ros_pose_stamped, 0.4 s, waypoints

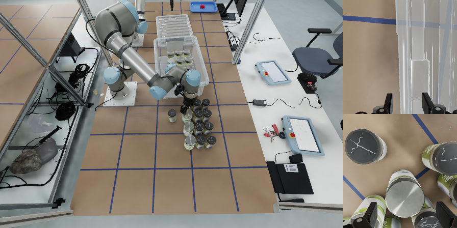R 529 -616 150, 0 0 -100, 65 76 0, 80. L 432 801 97, 0 -1 -100, 9 -100 1, 44. Camera 427 -1133 997, -1 50 -87, 100 -1 -2
right_pose: {position: {x: 0.5289, y: -0.6159, z: 0.1498}, orientation: {x: -0.344, y: -0.939, z: 0.001, w: 0.001}}
right_gripper: {position: 0.0803}
left_pose: {position: {x: 0.4325, y: 0.8008, z: 0.0970}, orientation: {x: 0.999, y: 0.047, z: -0.002, w: 0.004}}
left_gripper: {position: 0.0436}

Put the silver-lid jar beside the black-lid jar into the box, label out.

right_pose: {position: {x: 0.5292, y: -0.6173, z: 0.0877}, orientation: {x: -0.345, y: -0.939, z: 0.001, w: 0.002}}
right_gripper: {position: 0.0800}
left_pose: {position: {x: 0.4325, y: 0.8008, z: 0.0969}, orientation: {x: 0.999, y: 0.047, z: -0.002, w: 0.004}}
left_gripper: {position: 0.0443}
